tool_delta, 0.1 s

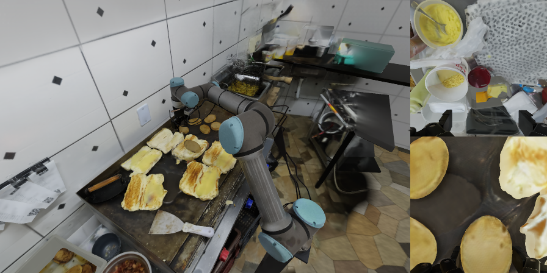R -140 737 924, 1 100 0, -59 0 -81, 70. L -497 473 -356, -43 86 27, -51 1 -86, 87. Camera 904, 0 65 76, 100 -1 0

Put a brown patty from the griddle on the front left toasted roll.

R501499498500500500496
